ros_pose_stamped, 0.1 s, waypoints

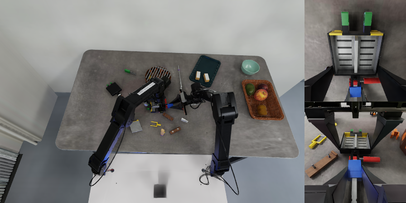R 386 -90 21, -10 88 -47, 99 11 -1, 24. L 381 -21 24, 1 -15 -99, 100 6 0, 76. Camera -126 47 979, 49 -1 -87, 1 -100 2
right_pose: {position: {x: 0.3860, y: -0.0897, z: 0.0210}, orientation: {x: -0.576, y: -0.636, z: -0.340, w: 0.385}}
right_gripper: {position: 0.0239}
left_pose: {position: {x: 0.3815, y: -0.0207, z: 0.0239}, orientation: {x: 0.682, y: 0.727, z: -0.053, w: 0.054}}
left_gripper: {position: 0.0759}

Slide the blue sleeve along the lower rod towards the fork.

right_pose: {position: {x: 0.3937, y: -0.1093, z: 0.0165}, orientation: {x: -0.587, y: -0.637, z: -0.337, w: 0.368}}
right_gripper: {position: 0.0000}
left_pose: {position: {x: 0.3820, y: 0.0089, z: 0.0208}, orientation: {x: 0.673, y: 0.740, z: -0.014, w: 0.013}}
left_gripper: {position: 0.0352}
